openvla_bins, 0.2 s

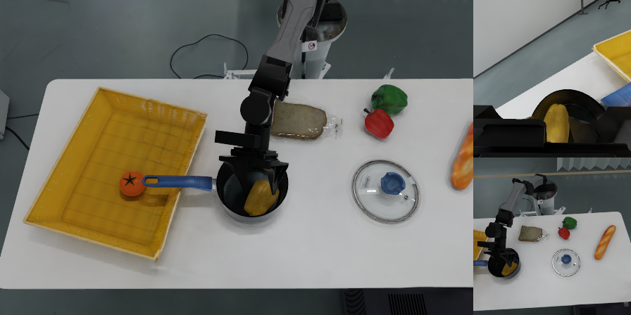R 53 69 794, -12 99 9, -86 -15 50, 74. Camera 853, 0 -41 -91

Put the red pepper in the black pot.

128 129 130 129 128 128 254
